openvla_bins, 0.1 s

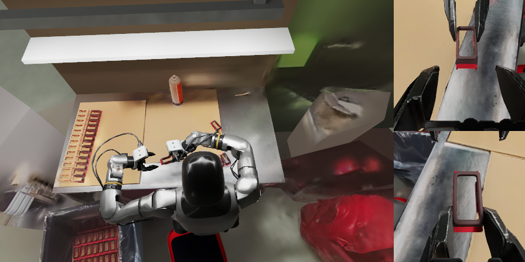R -116 124 1045, -66 55 51, -33 -82 47, 27. L -186 130 1008, 78 3 63, 34 82 -46, 54. Camera 1068, -1 -46 -89

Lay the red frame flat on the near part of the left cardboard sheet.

128 128 128 128 128 128 0 128 128 128 128 128 128 169
